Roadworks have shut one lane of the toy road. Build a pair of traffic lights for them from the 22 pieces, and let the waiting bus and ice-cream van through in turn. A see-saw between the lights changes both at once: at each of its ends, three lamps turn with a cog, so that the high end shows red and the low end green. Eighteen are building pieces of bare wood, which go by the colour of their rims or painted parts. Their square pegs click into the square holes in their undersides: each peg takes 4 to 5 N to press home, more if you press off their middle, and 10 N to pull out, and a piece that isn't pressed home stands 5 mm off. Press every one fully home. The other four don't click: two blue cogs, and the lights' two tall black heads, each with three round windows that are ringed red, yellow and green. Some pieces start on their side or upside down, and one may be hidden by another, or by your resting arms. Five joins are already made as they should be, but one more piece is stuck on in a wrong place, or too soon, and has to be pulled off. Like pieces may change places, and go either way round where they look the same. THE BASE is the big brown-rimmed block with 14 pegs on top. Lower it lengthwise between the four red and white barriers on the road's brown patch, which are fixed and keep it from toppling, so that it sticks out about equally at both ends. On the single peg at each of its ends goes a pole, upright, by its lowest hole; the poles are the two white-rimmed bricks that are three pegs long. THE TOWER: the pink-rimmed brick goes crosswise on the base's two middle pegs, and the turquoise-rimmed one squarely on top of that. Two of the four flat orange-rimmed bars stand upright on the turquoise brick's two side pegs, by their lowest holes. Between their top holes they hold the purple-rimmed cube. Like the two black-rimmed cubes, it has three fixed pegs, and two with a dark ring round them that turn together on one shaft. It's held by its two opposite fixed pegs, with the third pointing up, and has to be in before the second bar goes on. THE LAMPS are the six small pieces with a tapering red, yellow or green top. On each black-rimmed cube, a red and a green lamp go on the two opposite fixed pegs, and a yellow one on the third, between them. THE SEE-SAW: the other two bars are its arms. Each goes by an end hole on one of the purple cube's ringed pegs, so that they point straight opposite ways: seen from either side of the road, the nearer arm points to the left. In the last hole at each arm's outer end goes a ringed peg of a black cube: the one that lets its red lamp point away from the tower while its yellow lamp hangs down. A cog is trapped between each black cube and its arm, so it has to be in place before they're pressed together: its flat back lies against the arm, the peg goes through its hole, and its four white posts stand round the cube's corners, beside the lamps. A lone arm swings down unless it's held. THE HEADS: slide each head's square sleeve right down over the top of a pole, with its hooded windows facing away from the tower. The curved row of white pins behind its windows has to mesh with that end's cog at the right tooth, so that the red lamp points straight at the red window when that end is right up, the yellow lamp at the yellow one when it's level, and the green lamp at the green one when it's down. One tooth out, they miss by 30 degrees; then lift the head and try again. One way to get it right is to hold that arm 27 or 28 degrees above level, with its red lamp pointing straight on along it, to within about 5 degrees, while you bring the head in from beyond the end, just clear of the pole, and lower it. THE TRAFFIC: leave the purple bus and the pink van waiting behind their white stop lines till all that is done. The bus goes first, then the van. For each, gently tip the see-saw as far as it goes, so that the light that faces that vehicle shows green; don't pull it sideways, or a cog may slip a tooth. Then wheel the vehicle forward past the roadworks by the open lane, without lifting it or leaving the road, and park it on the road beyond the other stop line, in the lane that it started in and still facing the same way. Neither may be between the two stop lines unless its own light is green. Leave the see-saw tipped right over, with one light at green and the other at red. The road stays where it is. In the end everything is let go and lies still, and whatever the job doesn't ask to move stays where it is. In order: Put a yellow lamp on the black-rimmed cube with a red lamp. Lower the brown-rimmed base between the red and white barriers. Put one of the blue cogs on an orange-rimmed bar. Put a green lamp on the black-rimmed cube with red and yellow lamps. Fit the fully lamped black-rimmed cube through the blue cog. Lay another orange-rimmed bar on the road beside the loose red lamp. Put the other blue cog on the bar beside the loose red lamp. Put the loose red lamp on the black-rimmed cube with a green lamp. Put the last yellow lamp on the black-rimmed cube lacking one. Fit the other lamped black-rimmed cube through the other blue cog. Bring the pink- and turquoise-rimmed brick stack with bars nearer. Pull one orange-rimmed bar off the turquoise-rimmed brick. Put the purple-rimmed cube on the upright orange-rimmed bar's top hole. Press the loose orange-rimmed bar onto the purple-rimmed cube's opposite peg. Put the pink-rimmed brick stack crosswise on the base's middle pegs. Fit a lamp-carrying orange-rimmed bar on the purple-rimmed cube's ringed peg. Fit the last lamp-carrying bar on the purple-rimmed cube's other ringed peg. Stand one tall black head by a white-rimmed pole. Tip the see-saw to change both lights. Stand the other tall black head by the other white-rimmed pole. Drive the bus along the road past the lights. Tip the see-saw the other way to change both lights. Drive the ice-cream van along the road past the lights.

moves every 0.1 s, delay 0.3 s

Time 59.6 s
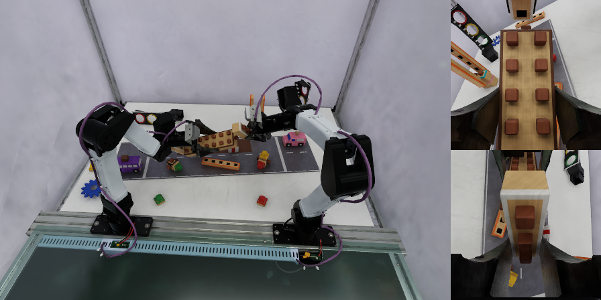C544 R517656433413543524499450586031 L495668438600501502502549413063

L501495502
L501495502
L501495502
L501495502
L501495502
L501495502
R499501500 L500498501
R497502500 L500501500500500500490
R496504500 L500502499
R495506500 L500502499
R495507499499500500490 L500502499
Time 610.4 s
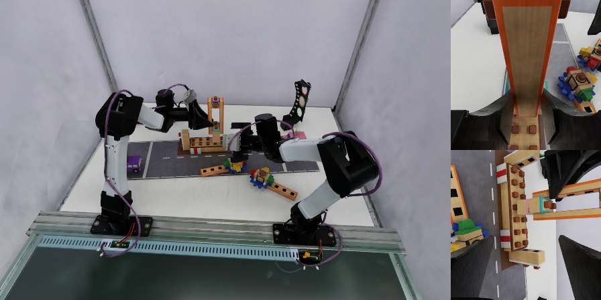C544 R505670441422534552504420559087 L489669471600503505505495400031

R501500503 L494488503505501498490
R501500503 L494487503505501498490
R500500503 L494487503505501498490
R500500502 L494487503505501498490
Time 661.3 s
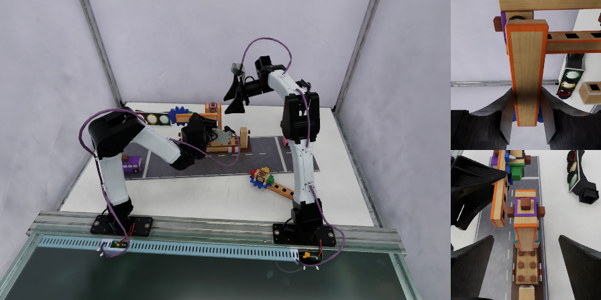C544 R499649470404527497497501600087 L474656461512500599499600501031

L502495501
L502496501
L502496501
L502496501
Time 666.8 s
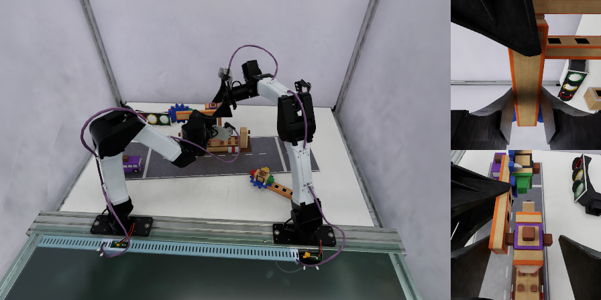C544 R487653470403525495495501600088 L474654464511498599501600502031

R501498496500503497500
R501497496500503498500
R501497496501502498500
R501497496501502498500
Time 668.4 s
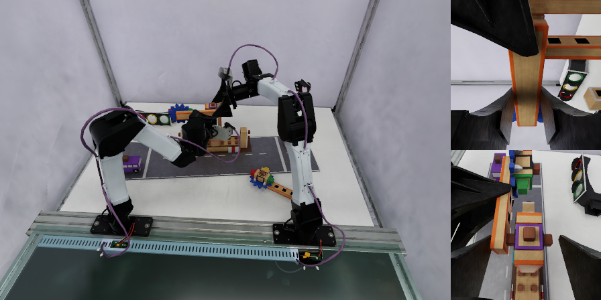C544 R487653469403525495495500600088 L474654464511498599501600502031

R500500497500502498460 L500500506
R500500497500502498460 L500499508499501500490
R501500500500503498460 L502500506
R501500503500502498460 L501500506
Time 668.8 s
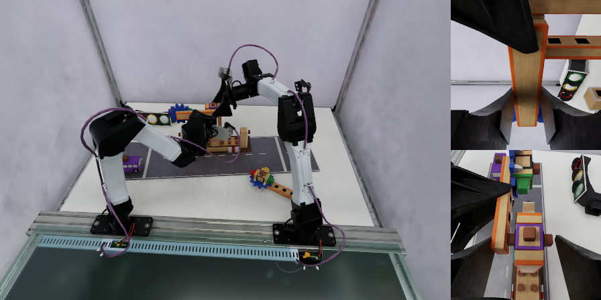C544 R487653469403526495495501600070 L474654464511498599501600502031

R501500505500502498460 L501500505
R500500504 L501500504
R500500504 L501500503
R500500504 L501500503
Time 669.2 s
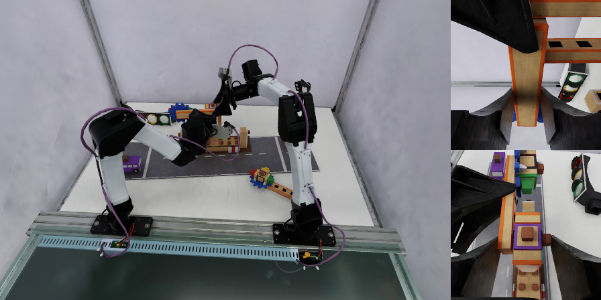C544 R487653469404526496496500600063 L474654465512498599501600502031

R500500504 L501500503
R500500503 L501500503
R500500503 L501500503
R500500503 L501500502
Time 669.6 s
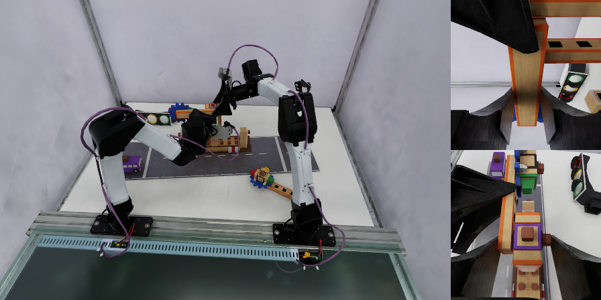C544 R487653469404527496496500600063 L474654465512499599501600501031

R500499503
R500500502
R500499502
hold
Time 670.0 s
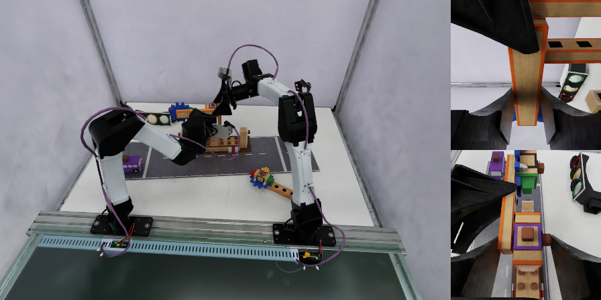C544 R487653469404527497497500600063 L474654466512499599500600501031

hold
hold
hold
hold
hold
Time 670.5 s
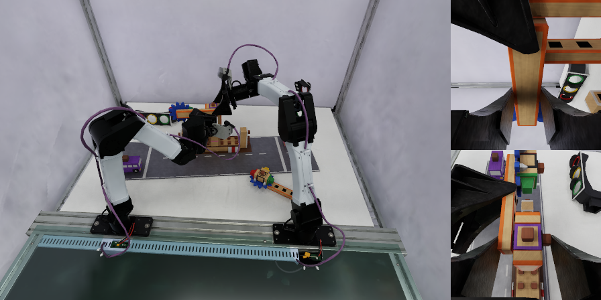C544 R487653469404527497497500600062 L474654466512499599501600501031

hold
hold
hold
hold
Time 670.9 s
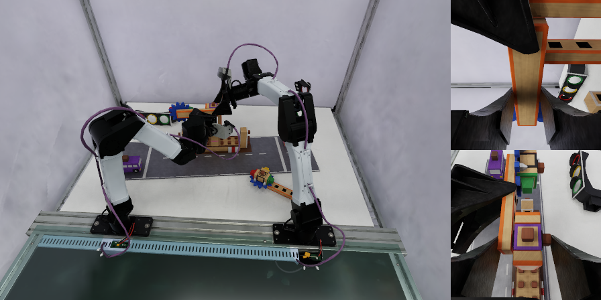C544 R487653469404529498498500600062 L474654466512499599501600501031

R499500501500499501527
R499500501500499501527
R504499501500500501526
R508503501
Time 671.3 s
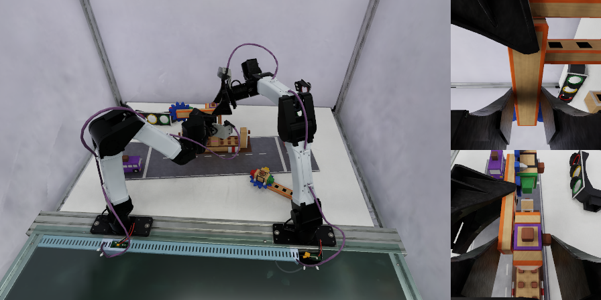C544 R487653469404529498498500600062 L474654466512499599501600501031

R517504501
R525501500
R532499501499501499500
R536499500
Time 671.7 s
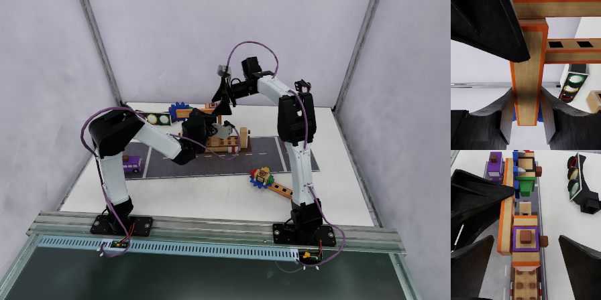C544 R487651470404528498498499600088 L474653466512499599500600501031

R537500497498503498500 L500501500500500497490
R536498495498505497500 L500502500500500495490
R541496493497509496500 L500505500500500489490
R546491491498513494500 L501508500500500484490
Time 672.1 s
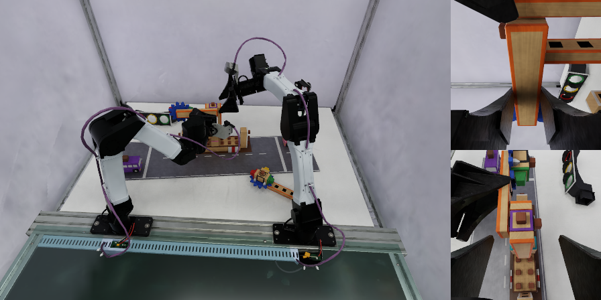C544 R495649472405530501501500600088 L474654466512499599500600501031

R538492490499511494500 L501507500500500485490
R540494490498514493473 L501508500501501484490
R542500490496516492473 L501509500501501482490
R540507490494516492480 L501509499501501483490
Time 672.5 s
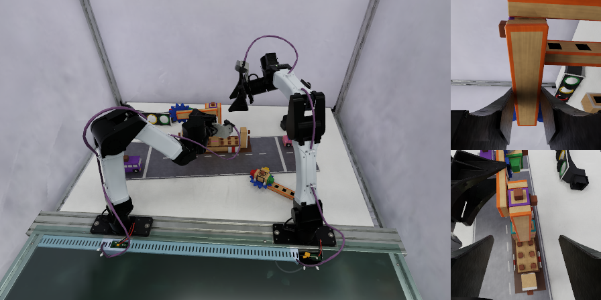C544 R506647472406533509510502599088 L474654466511498599507600501031

R546505492495518492500 L502509498501502481490
R548503491495519492500 L502510498501502480490
R541506489495517493500 L502509498501502481490
R544506487495518493500 L503509498501502481490
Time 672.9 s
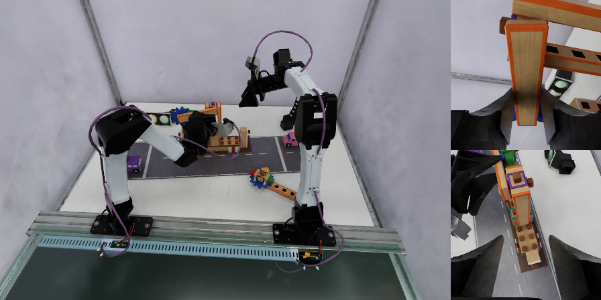C544 R516643470410538521523502597061 L474656467510496599521598502031

R545507484494520493500 L503509497501502480490
R540509486495517493500 L502508497501501483490
R542509485495519493500 L502507497500501485490
R543510483495520493500 L502506497500501488490
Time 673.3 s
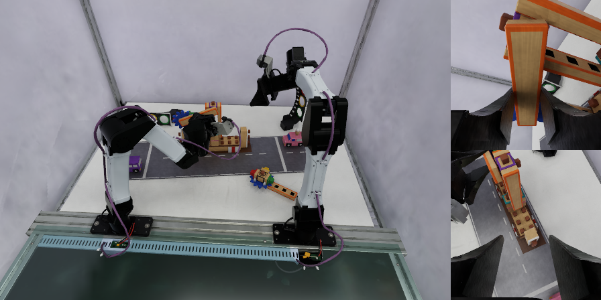C544 R528641467417543534539504592061 L475658467509493599536593503031

R538514484494518494500 L501505497500501490490
R541512482495519494500 L500503497500501493490
R542512481496520494500 L500502497500501495490
R536515482495518495500 L500502497500501496490
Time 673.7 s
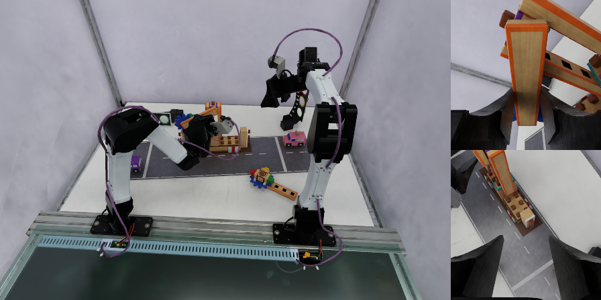C544 R539641462426549546555505583061 L476660467509492599546589503031

R539515480496520495500 L500502497500501496490
R540514479496521494500 L499502497500501496490
R534517482496518495500 L499501497500501497490
R537516480496519495500 L499501497
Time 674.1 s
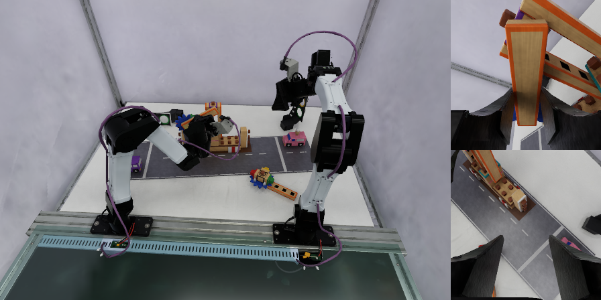C544 R548641457436553556568505574061 L476660467509492599549587503031

R538518477496521495500 L499501497
R533520481495518496500 L499501497
R534519479496519495500 L499501497
R531518480497518496500 L499501497
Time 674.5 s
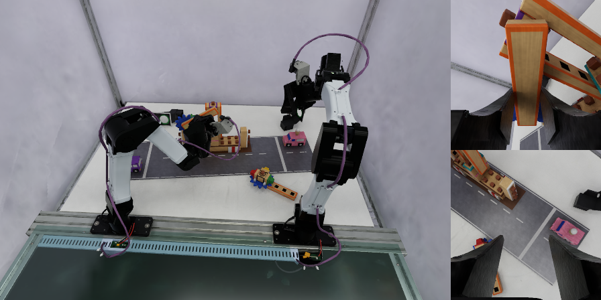C544 R558641451449556565581504559061 L476660467509492599549587503031

R530522479496518496500 L499501497
R529520481496517496500 L499501497
R525518485497515496500 L499500498
R523519487497513497500
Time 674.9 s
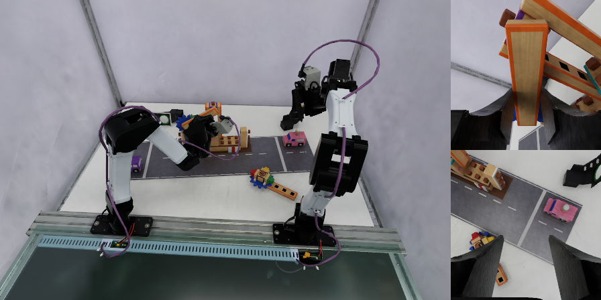C544 R566643444463559572590503544061 L476661467509492599550586503031

R520520488497512497500
R518518490497510497500
R515516493498508497500
R515516493498507497500
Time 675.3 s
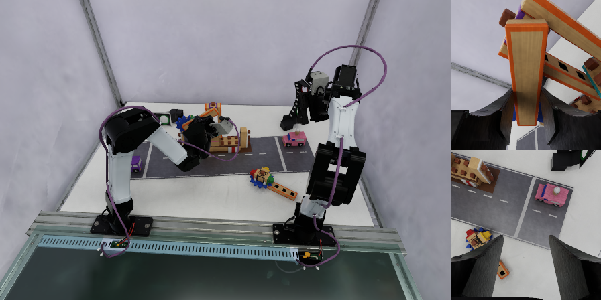C544 R571644439473561575595502532061 L476661467509492599551586503031

R515517493498507498500
R515517492498508498500
R514516493498507498500
R511515495498505497500
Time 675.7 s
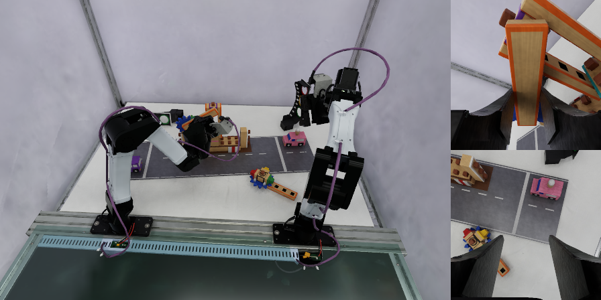C544 R573645437478561576597502526061 L476661467509492599551586503031

R510515498498504497500
R509515499498503498500
R508515499498503498500
R508515499498502498500
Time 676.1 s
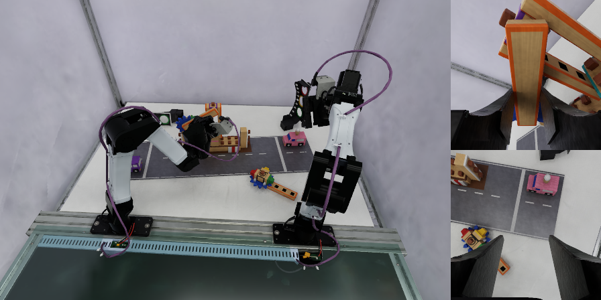C544 R575645435482562577598502522061 L476661466509491599551586503031

R508515499498502498500
R508515499498502498500
R507515499498502498500
R507515499498502498500
R508515499498502498500
R508515499498502498500
R507515499498502498500
R507515499498502498500
R507515499498502498500
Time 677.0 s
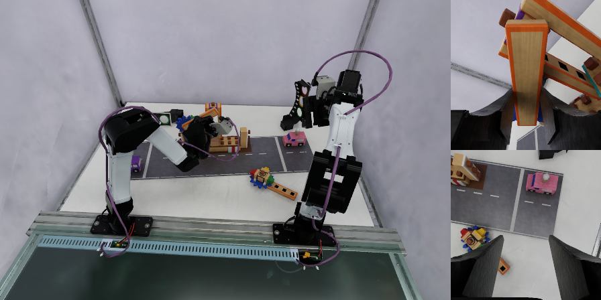C544 R575645435483562577598502521061 L476661466510492599551586502031

R507515499498502498500
R507515499498502498500
R507512499
R506506501
R504501501
R502500501
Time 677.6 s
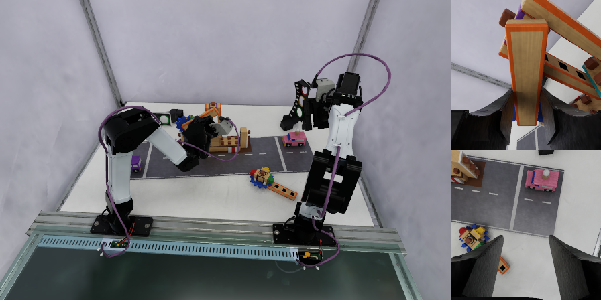C544 R575648434483563576598502520061 L476661466510492599551586502031

hold
hold
hold
R497505500499498498500 L500499500500500500518
